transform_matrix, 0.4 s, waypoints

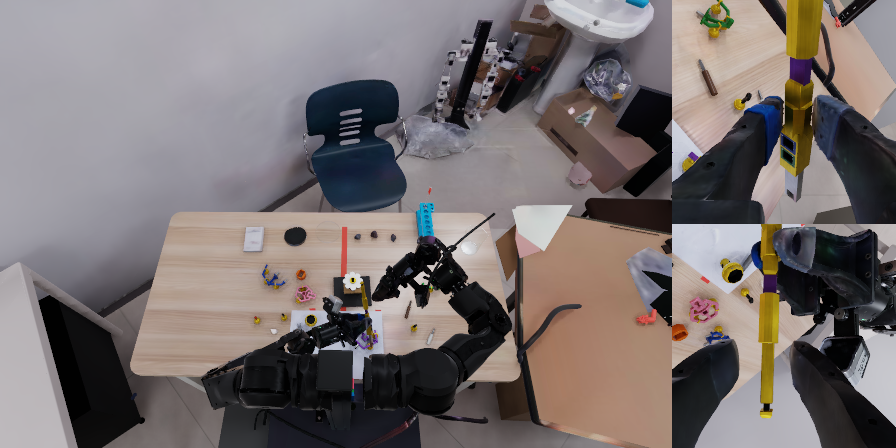R 248 -75 264, -30 61 -73, -75 32 58, 24. L 206 -56 200, 41 -89 -20, -63 -44 64, 16. Camera -139 9 1249, 53 2 -85, 1 -100 -2
right matrix: -0.588 -0.749 -0.305 0.248 -0.726 0.323 0.607 -0.075 -0.356 0.578 -0.734 0.264; gripper: 0.024
left matrix: 0.659 -0.630 0.410 0.206 0.137 -0.436 -0.890 -0.056 0.740 0.642 -0.200 0.200; gripper: 0.016

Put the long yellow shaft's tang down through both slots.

right matrix: -0.593 -0.745 -0.306 0.248 -0.720 0.321 0.616 -0.075 -0.360 0.586 -0.726 0.265
left matrix: 0.314 -0.716 0.624 0.294 0.078 -0.635 -0.769 -0.034 0.946 0.290 -0.143 0.211; gripper: 0.000
